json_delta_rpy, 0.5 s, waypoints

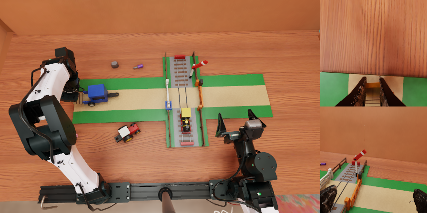R 245 -226 183, 99 9 -5, 9 -99 5, 96. L 380 413 57, -5 40 -92, 100 4 -3, 19. Camera 61 35 795, 34 -1 -94, -3 -100 0

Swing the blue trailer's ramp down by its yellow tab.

{"right": {"position": {"x": 0.0, "y": 0.0, "z": 0.4}, "rotation": {"roll": 0.1, "pitch": -0.1, "yaw": 0.0}}, "left": {"position": {"x": 6.0, "y": 16.9, "z": -21.8}, "rotation": {"roll": -31.3, "pitch": -2.3, "yaw": 0.8}, "grip": 0.06}}
